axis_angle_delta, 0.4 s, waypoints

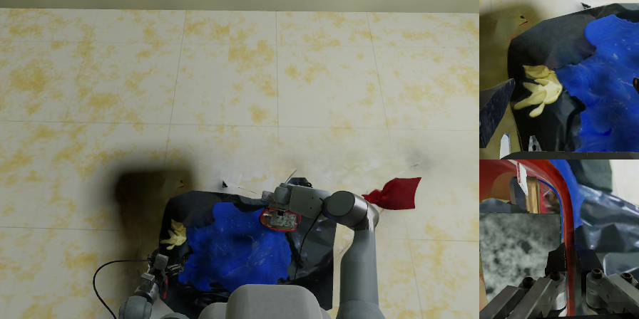R 518 -106 80, 12 -3 -99, 98 -17 12, 8. L 290 341 223, 77 -20 -61, -26 -96 -2, 101. Camera 65 45 1570, 43 3 -90, 3 -100 -2

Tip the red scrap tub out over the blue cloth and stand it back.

right position: 0.0 0.0 -0.2; rotation: 0.28 0.91 -0.32 0.4; gripper: 0.0
